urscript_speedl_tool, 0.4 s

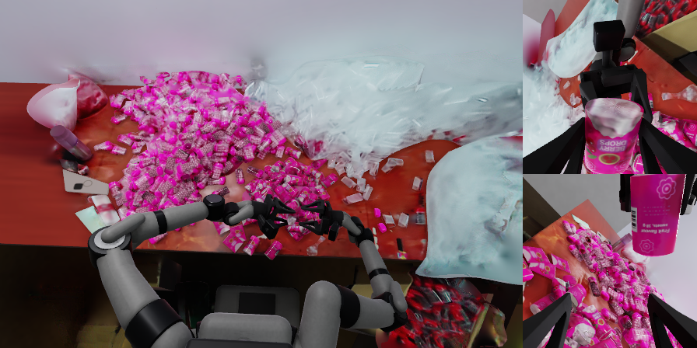R 141 945 301, -100 -3 6, 6 -76 64, 64. L 84 866 275, 92 40 -5, -35 72 -60, 42. Camera 1138, -1 90 44, 100 1 0

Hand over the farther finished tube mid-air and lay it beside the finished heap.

speedl(in_tool([0.059, 0.054, 0.015, -0.59, 0.34, -0.04]), a=5) # right
rq_move(73) # right
speedl(in_tool([0.000, 0.000, 0.000, 0.00, 0.00, 0.00]), a=5) # left
rq_move(168) # left
